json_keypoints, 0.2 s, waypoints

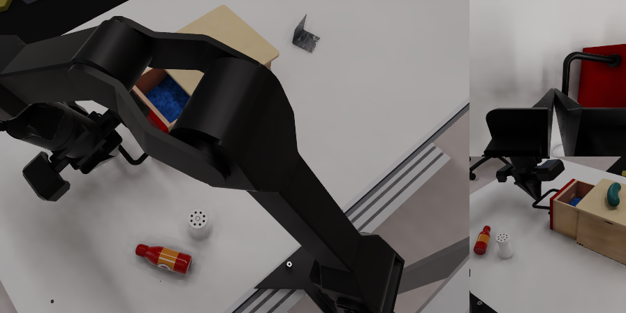R 381 131 47, 7 -31 -95, 1 -95 31, 0. Camera 52 168 577, 34 -30 -89, -64 -77 1
{"arm": {"points": [372.3, 167.9, 160.7, 380.9, 140.6, 43.7, 381.0, 121.3, 50.0]}}

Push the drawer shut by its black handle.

{"arm": {"points": [372.1, 96.5, 160.9, 381.5, 68.9, 44.1, 381.7, 49.9, 50.3]}}
